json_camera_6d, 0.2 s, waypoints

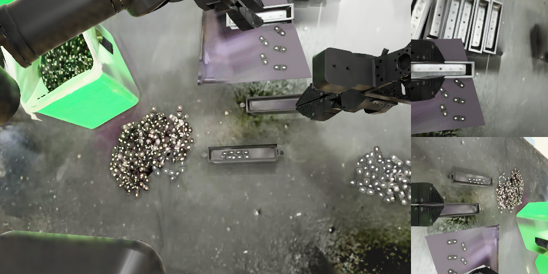R 173 -53 818, -41 17 90, 2 -98 19, 2. L 93 -228 892, 54 17 82, -1 98 -19, 22. Camera 884, -27 -19 -94
{"right": {"position": [0.173, -0.053, 0.818], "rotation": [-0.912, -0.098, -0.398, 0.022, -0.981, 0.191], "gripper": 0.002}, "left": {"position": [0.093, -0.228, 0.892], "rotation": [0.840, -0.091, -0.534, -0.014, 0.982, -0.189], "gripper": 0.022}}

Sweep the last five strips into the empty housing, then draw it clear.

{"right": {"position": [0.173, -0.069, 0.827], "rotation": [-0.908, -0.119, -0.402, 0.047, -0.982, 0.184], "gripper": 0.000}, "left": {"position": [0.094, -0.228, 0.891], "rotation": [0.840, -0.090, -0.536, -0.015, 0.982, -0.188], "gripper": 0.000}}
